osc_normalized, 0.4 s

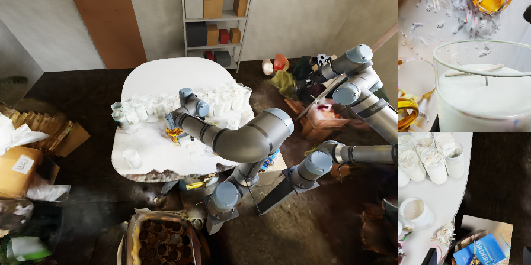R 371 -332 434, 50 2 -87, 1 -100 -2, 88. L 420 327 168, -23 2 -97, -97 -1 23, 79. Camera -196 467 1023, 58 -19 -79, -31 -95 0

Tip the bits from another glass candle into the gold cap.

[0.000, 0.000, 0.000, 0.000, 0.000, 0.000, -1.00, -0.220, -0.278, -0.224, 0.110, -0.020, -0.164, 0.12]
